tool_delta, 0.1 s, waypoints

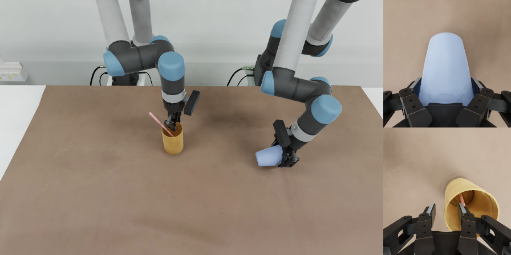R -52 751 561, 0 100 0, -34 0 -94, 36. L 333 812 456, -23 97 -1, -7 0 100, 72. Camera 870, 1 81 58, 100 -1 0

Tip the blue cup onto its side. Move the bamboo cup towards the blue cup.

R500500478500500501501 L485498514500525500460
